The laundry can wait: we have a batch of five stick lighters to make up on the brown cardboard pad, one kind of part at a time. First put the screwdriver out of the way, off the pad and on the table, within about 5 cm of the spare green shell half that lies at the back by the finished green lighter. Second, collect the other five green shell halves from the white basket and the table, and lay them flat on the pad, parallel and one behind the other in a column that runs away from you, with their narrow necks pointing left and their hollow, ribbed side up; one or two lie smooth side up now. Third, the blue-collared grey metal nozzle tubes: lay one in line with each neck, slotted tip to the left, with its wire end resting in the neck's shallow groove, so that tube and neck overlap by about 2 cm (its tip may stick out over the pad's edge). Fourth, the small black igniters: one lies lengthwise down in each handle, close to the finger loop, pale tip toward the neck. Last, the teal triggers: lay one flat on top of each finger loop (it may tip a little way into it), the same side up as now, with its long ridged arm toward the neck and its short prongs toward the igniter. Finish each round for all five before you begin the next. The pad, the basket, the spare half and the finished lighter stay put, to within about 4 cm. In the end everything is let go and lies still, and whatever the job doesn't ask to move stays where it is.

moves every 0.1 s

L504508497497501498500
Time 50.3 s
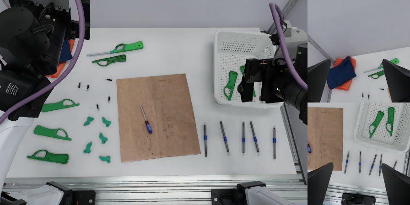C566 R570630321492570571599500511090 L447599357500503600596528499090

L507515494494501496500
L516534487487502491500
L523550480481503487500
L533565471475503483500
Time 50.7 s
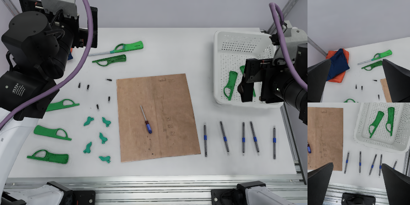C566 R570630321492570571599500511090 L452610355503516599597522493090

L534572465472501480500
L534573461471498480484
L533574460470495480484
L532575460470491482475
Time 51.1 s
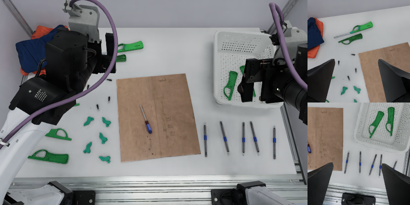C566 R570630321492570571599500511090 L464633345510543590599503488073

L533576461470489484485
L533580464471486488477
L534584466470485491486
L533586466472483495482
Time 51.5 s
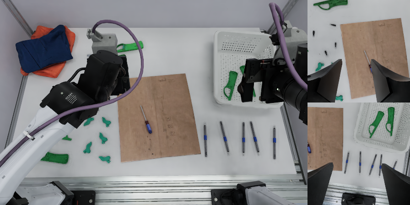C566 R570630321492570571599500511090 L476656334509566575599489497047

L532584466473481497491
L531581466477479500494
L530579467479478502500
L527576469483478505500
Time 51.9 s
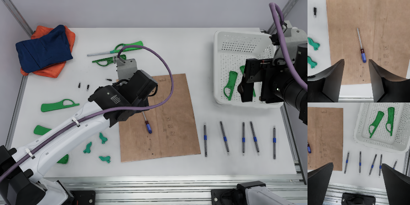C566 R570630321492570571599500511090 L488681325500583556598490514040

L524572471485479507500
L518561478490481507500
L515550485494484507500
L511531496499488504500
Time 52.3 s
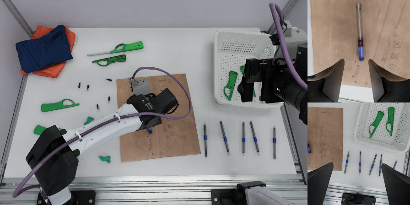C566 R570630321492570571599500511090 L495702317487590542596501529040

L509518503502491502500
L506505506504494501500
L505497508505496500500
L504494507505497500500
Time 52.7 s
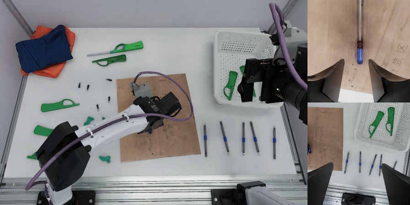C566 R570630321492570571599500511090 L496707316484590540594502533040

L504494506504498501500
L503494506504498501500
L503494506504498501500
L501496503503499502500
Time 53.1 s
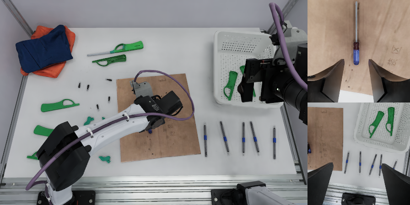C566 R570630321492570571599500511090 L498705318484589543594500535040

hold
L497501499
L496501498
L497501499
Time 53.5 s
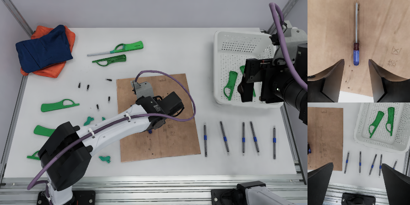C566 R570630321492570571599500511090 L497705318483588544594501535040

hold
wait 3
L501509500
L501518500500501499500
L501526500
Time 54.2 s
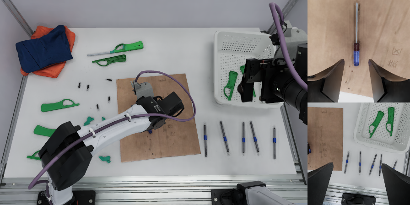C566 R570630321492570571599500511090 L498707318483588544594501535040

L500532499
L500529499
L501523500
L502516500
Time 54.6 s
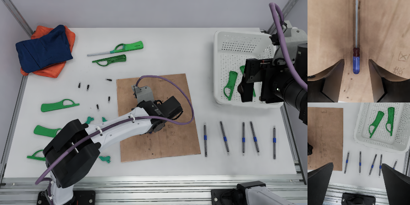C566 R570630321492570571599500511090 L498713318482588544594502535040

L501512500
L499511499
L498511498
L497510497
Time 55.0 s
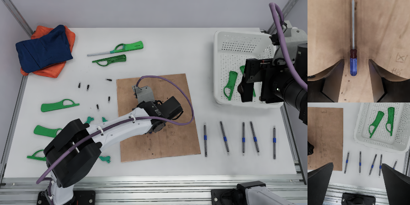C566 R570630321492570571599500511090 L498714319483588545594500535040

L496509497
L496509497
L496509496
L497507497
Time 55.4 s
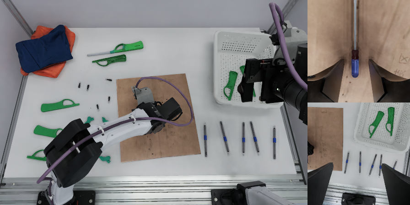C566 R570630321492570571599500511090 L498716318483588544594501535040

L499504499
hold
hold
hold
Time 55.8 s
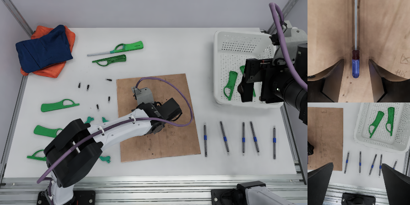C566 R570630321492570571599500511090 L497716318483588544594501535040

L500500499
L500498499
L500498499499501500468
L500498499499501500468
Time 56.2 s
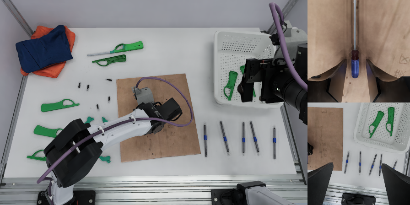C566 R570630321492570571599500511090 L498716318483588544594500534022

L499498499499501501478
L499499499499500500495
L499498499499500500495
L499498499499500500495
L499490499
L499482499
L494465506496503501490
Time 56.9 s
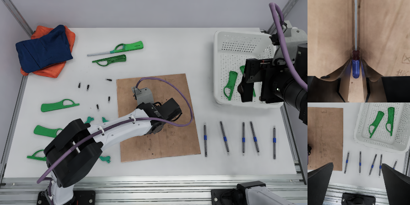C566 R570630321492570571599500511090 L497716317482588543594503534013

L491448513494506502490
L483444529489514501490
L470448538485520502490
L460458540481527502490
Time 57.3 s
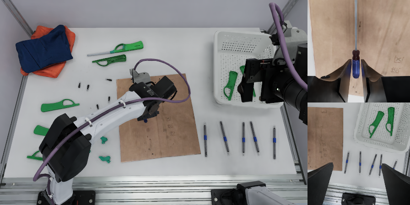C566 R570630321492570571599500511090 L491703328485592536597506525013

L458465538480532502490
L463472535481537500490
L465478532481541498490
L466482532484543496490
